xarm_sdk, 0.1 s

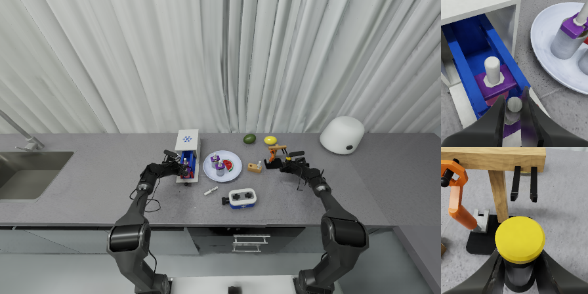R 489 -312 93, 80 14 -59, 17 -99 0, 22. L 470 228 112, 63 -37 -68, -50 -87 2, 13. Camera -64 31 822, 69 0 -73, -2 -100 -2
right.set_servo_cartesian([488.9, -311.6, 92.8, -180.0, -54.1, 9.8])
right.set_gripper_position(187)
left.set_servo_cartesian([469.9, 227.7, 112.2, 178.7, -47.4, -28.8])
left.set_gripper_position(112)

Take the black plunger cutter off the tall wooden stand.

right.set_servo_cartesian([488.8, -311.7, 92.8, -180.0, -54.1, 9.9])
right.set_gripper_position(0)
left.set_servo_cartesian([472.1, 227.7, 115.0, 179.8, -47.8, -29.8])
left.set_gripper_position(0)
